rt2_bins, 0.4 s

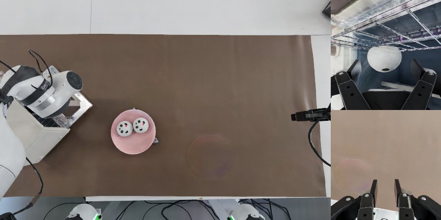R 486 -433 309, -1 15 -99, 7 -99 -15, 29. L 572 611 115, -14 89 -44, -99 -15 1, 82. Camera 448 -7 879, 11 0 -99, 0 -100 0

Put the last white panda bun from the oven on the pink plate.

0 128 128 128 128 128 128 171 127 143 122 128 128 129 18
